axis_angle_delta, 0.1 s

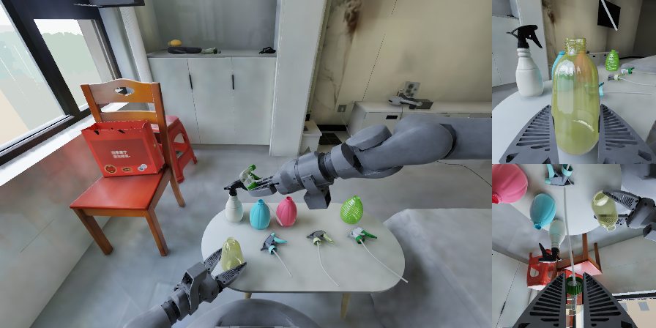R 492 -3 314, 41 63 -65, -83 55 1, 29. L 421 73 47, 74 -62 -26, -64 -77 0, 84. Base. Camera 41 23 735, 81 1 -59, 0 -100 -1

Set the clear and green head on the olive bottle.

right position: -3.6 3.7 1.7; rotation: 0.78 -0.56 0.27 14.0; gripper: 0.0
left position: 0.0 0.0 0.0; rotation: 0.07 1.00 0.02 0.1; gripper: 4.4
base: 0.0 0.0 0.0
